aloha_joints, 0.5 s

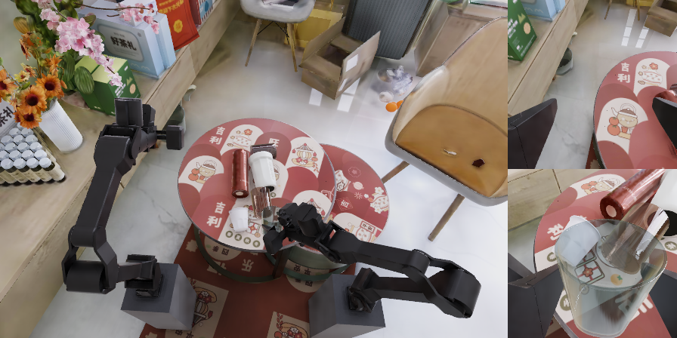R joints 55 66 21 11 1 11, 193 -42 92, 50 67 -55, 73 -67 -15, 61. L joints 0 71 75 -44 1 0, 358 306 287, 77 -2 -63, -2 -100 1, 86. Camera -198 15 938, 57 1 -82, 6 -100 3
[-0.003, 1.236, 1.315, -0.766, 0.021, -0.001, 1.00, 0.954, 1.152, 0.375, 0.193, 0.022, 0.200, 0.71]

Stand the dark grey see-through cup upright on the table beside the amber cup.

[-0.003, 1.236, 1.315, -0.766, 0.021, -0.001, 1.00, 1.111, 1.441, 0.164, 0.904, 0.183, 0.077, 0.24]
